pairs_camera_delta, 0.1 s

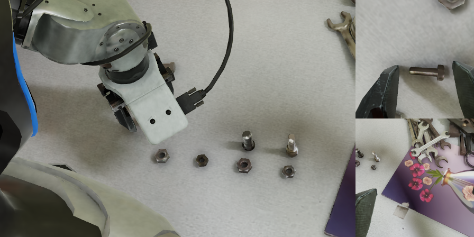R 222 73 508, 6 -42 91, 99 -10 -12, 82. L -35 -6 818, 18 50 85, -86 50 -11, 43. Camera 701, -17 -49 -85

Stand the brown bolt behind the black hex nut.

R: position x=+0 y=+0 z=+0 | L: grip=-43
